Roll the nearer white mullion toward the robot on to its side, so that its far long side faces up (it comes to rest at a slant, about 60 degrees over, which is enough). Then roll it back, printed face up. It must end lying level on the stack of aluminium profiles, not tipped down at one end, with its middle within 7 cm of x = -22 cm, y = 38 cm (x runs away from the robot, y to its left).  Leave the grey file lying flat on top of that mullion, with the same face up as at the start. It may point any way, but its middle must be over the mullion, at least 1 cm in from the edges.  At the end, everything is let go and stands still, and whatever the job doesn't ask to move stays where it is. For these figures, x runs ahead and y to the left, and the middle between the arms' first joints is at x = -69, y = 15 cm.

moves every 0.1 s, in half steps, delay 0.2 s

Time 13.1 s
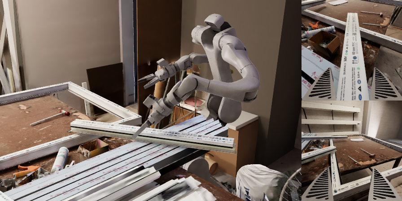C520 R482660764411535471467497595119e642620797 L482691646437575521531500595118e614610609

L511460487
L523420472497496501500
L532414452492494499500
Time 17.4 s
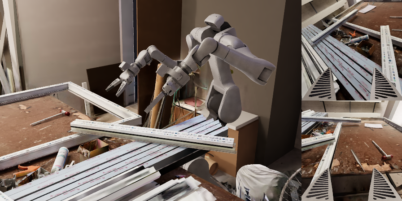C520 R430676760435561453439496579119e555653816 L496643604432572486507525597118e631588609

R443520486504492495500
R429522491504492495500
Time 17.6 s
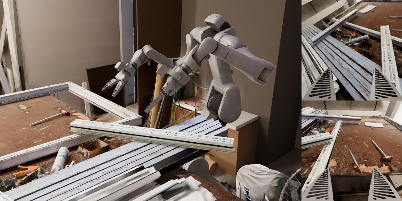C520 R425677759437562453438496578119e549651817 L496643604432572486507525597118e631588609

R445504499
R448508498503496499500e453470506
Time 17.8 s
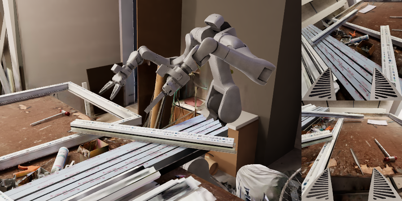C520 R420681758441564452435497576119e543648817 L496643604432572486507525597118e631588609

R445526486504492495500e442466500
R427524495505494498500
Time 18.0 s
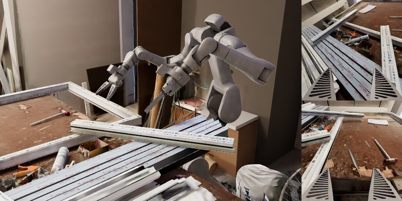C520 R416683756442565451434498575119e538646817 L496643604432572486507525597118e631588609

R446504497
R452510491500496500500
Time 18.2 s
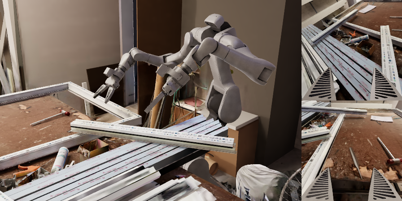C520 R410687756445568451432497573119e533643816 L496643604432572486507525597118e631588609

R451532482501494498500
R442532483503496499500
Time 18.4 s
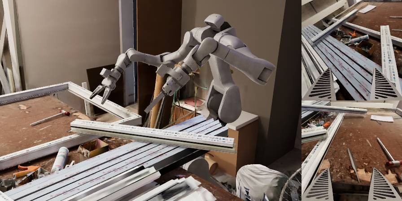C520 R406689755446568450431498572119e529641814 L496643604432572486507525597118e631588609

R456514486
R468510484500498500500
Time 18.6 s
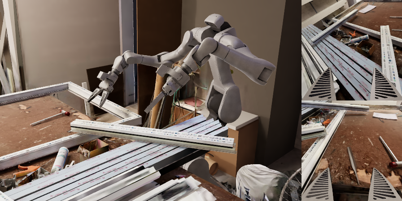C520 R402694753448570451429497571119e525640811 L496643604432572486507525597118e631588609

R475520482
R476518483
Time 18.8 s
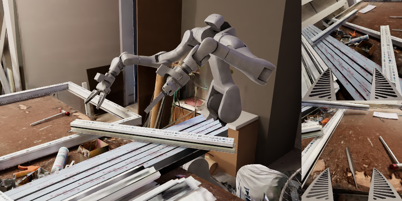C520 R399696752448570451429497571119e522639808 L496643604432572486507525597118e631588609

R482514485
R486512486
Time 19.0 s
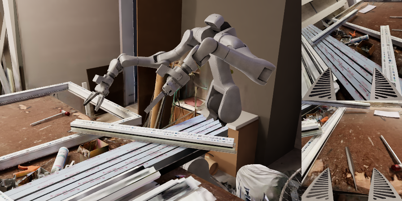C520 R396698751448570451429497570119e521639806 L496643604432572486507525597118e631588609

R487510489
R491506490
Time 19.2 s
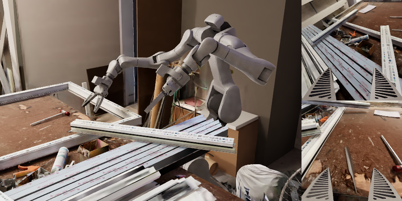C520 R395700750448570451429498570119e520639805 L496643604432572486507525597118e631588609

R493506491
R493506491
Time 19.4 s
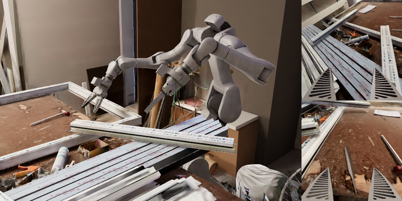C520 R394701750448570450429498570119e519639803 L496643604432572486507525597118e631588609

R492506493500498500500
R492504493
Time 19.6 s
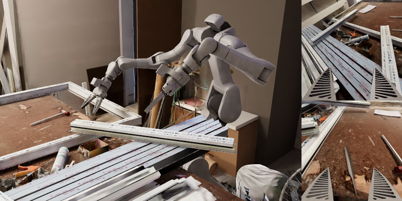C520 R394702749448570450429498570119e519639803 L496643604432572486507525597118e631588609

R494502493
R496500492
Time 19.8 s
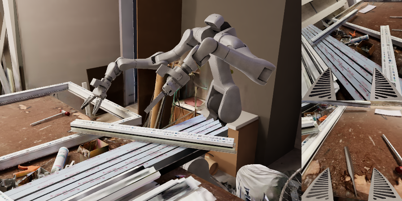C520 R393703749449570450429498570119e518638802 L496643604432572486507525597118e631588609

R498498495
R499496497
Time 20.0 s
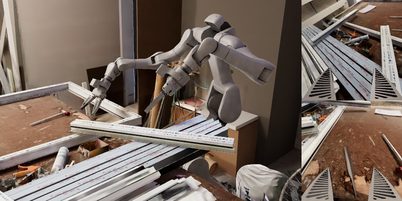C520 R393703749449570450429498570119e518638801 L496643604432572486507525597118e631588609

hold
hold
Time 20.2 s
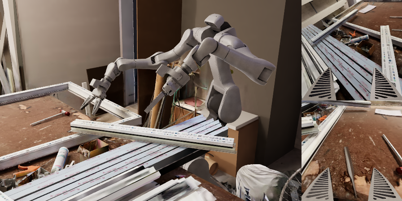C520 R393703748449570450429498570119e518638801 L496643604432572486507525597118e631588609

hold
hold
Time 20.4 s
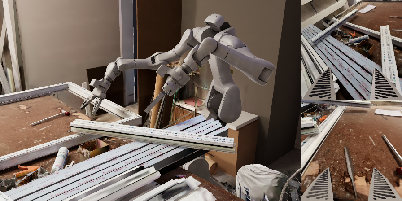C520 R393703748449570450429498570119e518638801 L496643604432572486507525597118e631588609

R492528493
R486550486
R487550483
R487536484
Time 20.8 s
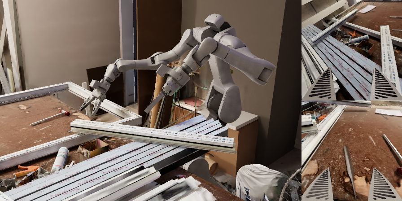C520 R392708748449570450428497570119e517638798 L496643604432572486507525597118e631588609

R490530488
R491524490
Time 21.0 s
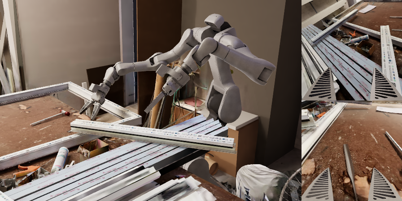C520 R391712746449570450428497570119e516638795 L496643604432572486507525597118e631588609

R493520491
R495516492
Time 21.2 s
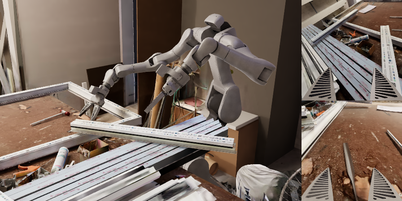C520 R390715745449570450428497570119e515638793 L496643604432572486507525597118e631588609

R494512493
R495510496
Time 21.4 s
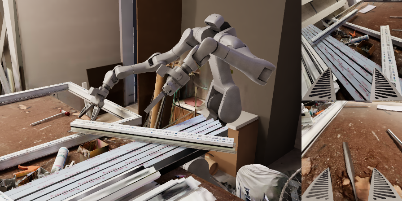C520 R389717745449570450428498570119e515637791 L496643604432572486507525597118e631588609

R496508494
R498508495
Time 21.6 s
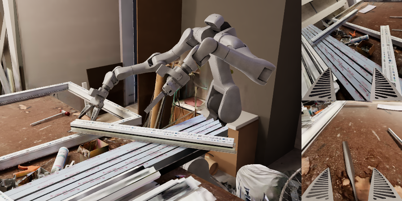C520 R389718745449570450429497570119e514637790 L496643604432572486507525597118e631588609

R498508495
R499508496
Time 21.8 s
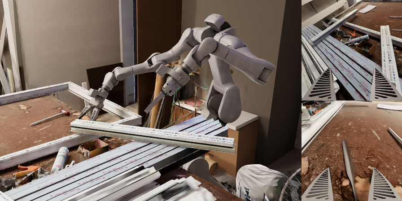C520 R389719744449570450429497570119e513636789 L496643604432572486507525597118e631588609

R501506496
hold
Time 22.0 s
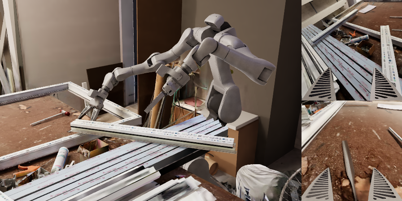C520 R389720744449570450429498570119e513636788 L496643604432572486507525597118e631588609

hold
hold
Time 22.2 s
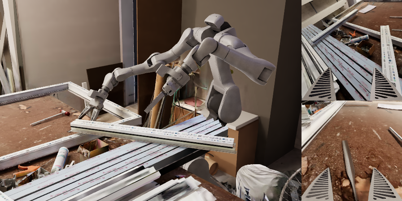C520 R389720744449570450428498570119e513636788 L496643604432572486507525597118e631588609

R500502500500500500460
R500500500500500500460
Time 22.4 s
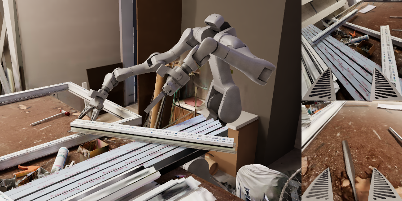C520 R389720744449570450428498570119e513636788 L496643604432572486507525597118e631588609

R500500500500500500460
R500500506500500500460e497496497
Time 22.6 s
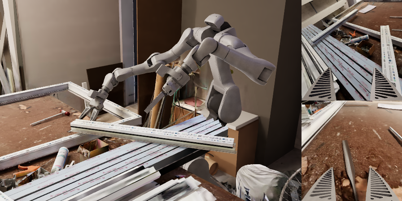C520 R389720743449570449428498569075e513636788 L496643604432572486507525597118e631588609

R500500506500500500460
R502500501500500500460
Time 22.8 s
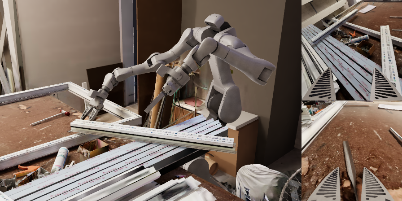C520 R388719744449570450428497569043e513636788 L496643604432572486507525597118e631588609

R504504499501500498473
R503506503501502498483
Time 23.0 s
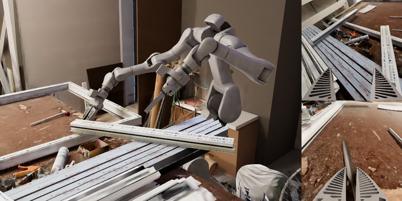C520 R388719744449569449428497569017e513636788 L496643604432572486507525597118e631588609

R503504503499502497483
R503504503499502497483
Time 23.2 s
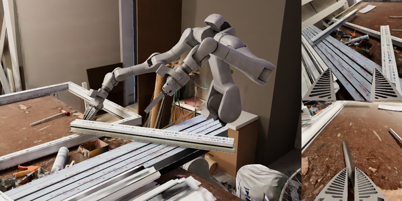C520 R388719744449569449428497569017e513636788 L496643604432572486507525597118e631588609

R501504503
R501504503
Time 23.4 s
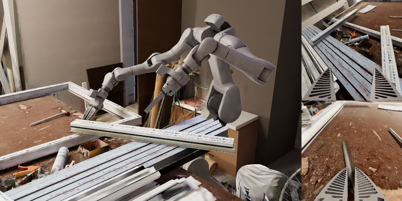C520 R388719744449569449428497569017e513636788 L496643604432572486507525597118e631588609

R501504503
R501504503
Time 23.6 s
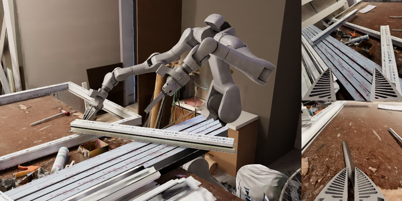C520 R388719744449570449428498569017e513636787 L496643604432572486507525597118e631588609

R501504503
R503504503
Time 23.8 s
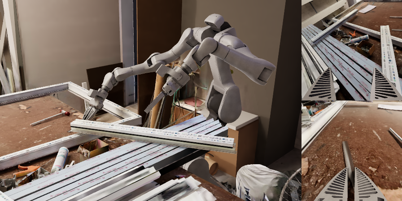C520 R388719744449570449428498570017e513636787 L496643604432572486507525597118e631588609

R503504503
R503504503
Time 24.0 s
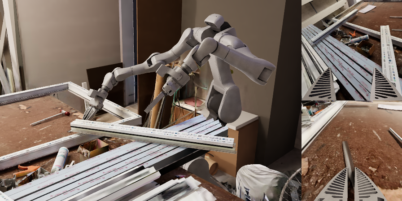C520 R388719744449569449428498570017e513636787 L496643604432572486507525597118e631588609

R501504503
R501504503
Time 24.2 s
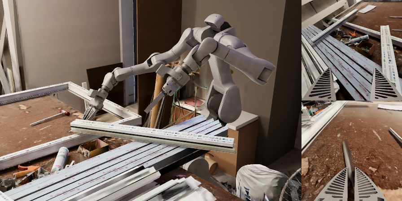C520 R388719744449569449428498570017e513636788 L496643604432572486507525597118e631588609

R501504503
R501504503
R501504503
R504458501
R504414499
R508386490501496503490
R516388485501492503490
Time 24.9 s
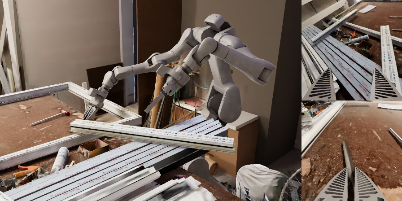C520 R389712743450570450428499570017e514637791 L496643604432572486507525597118e631588609

R533394469499488502490
R540400459497484501490
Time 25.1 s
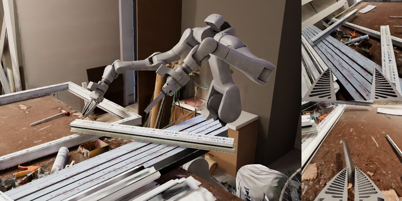C520 R391701742451570449427498568017e515636796 L496643604432572486507525597118e631588609

R554412445497480501490
R558418440499480502490
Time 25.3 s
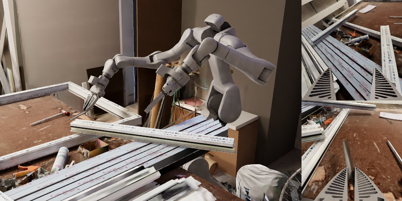C520 R395692738453570446423498564017e515636799 L496643604432572486507525597118e631588609

R557436442500480500490
R553454447500482500490
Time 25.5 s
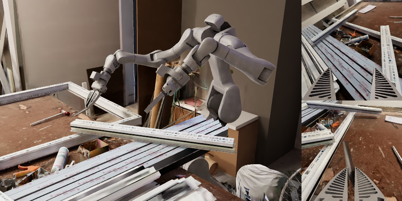C520 R401684732457570443419498559017e515635801 L496643604432572486507525597118e631588609

R544452450499484502490
R527466467497490501490
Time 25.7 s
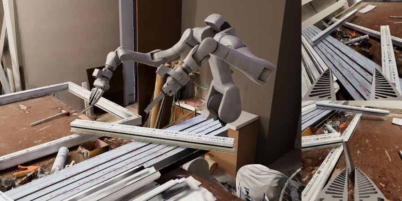C520 R406680728461570441416499554017e515634802 L496643604432572486507525597118e631588609

R528468465497488501490
R539466457499484502490
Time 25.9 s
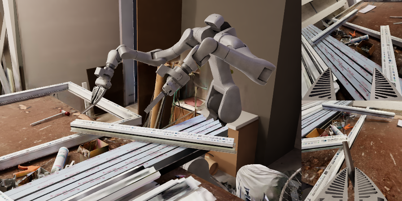C520 R410678724463570439414499551017e514634803 L496643604432572486507525597118e631588609

R550460446499482502490
R529470466497490501490
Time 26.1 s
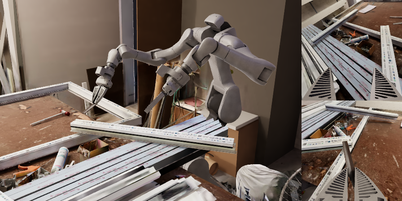C520 R414676720466570438411499546017e514633803 L496643604432572486507525597118e631588609

R530472464497488501490
R542470456497484501490
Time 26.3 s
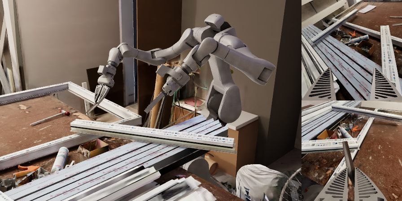C520 R417673717469570436410499543017e514633803 L496643604432572486507525597119e631588609

R552464445497482501490
R530474464499490502490
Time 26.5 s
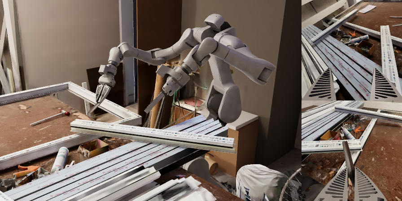C520 R421672713472570434408499538017e513633803 L496643604432572486507525597119e631588609

R531476462499488502490
R543474452499484502490
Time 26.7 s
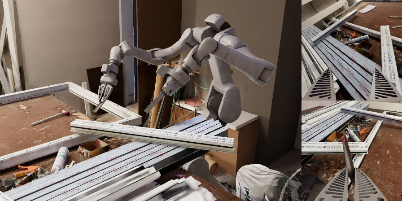C520 R425670709474570433406499535017e513632803 L496643604432572486507525597119e631588609

R553468443497480501490
R533476463497488501490
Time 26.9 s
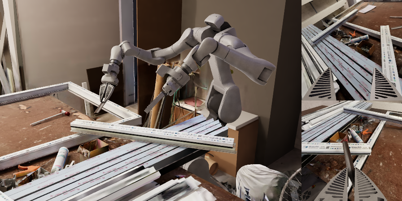C520 R429669706478570432405499530017e512632802 L496643604432572486507525597119e631588609

R533478461497488501490
R546478451497484501490
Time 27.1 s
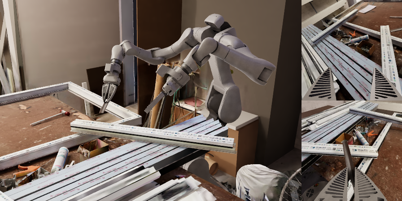C520 R433667702481570431403499526017e512631801 L496643604432572486507525597119e631588609

R556474442497480501490
R533478461497488501490
